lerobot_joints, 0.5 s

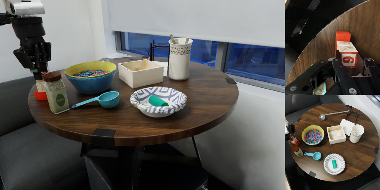R joints 1 -31 21 -160 14 130 63, 327 130 82, 0 1 -100, 80 60 0, 29. Camera 152 -479 258, 65 64 -42, 69 -72 -3
{"j1.pos": 1.3, "j2.pos": -31.2, "j3.pos": 21.1, "j4.pos": -159.6, "j5.pos": 14.0, "j6.pos": 130.1, "j7.pos": 63.4, "grip.pos": 33}

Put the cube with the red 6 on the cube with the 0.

{"j1.pos": 1.0, "j2.pos": -31.1, "j3.pos": 21.3, "j4.pos": -159.6, "j5.pos": 14.1, "j6.pos": 130.2, "j7.pos": 63.5, "grip.pos": 73}
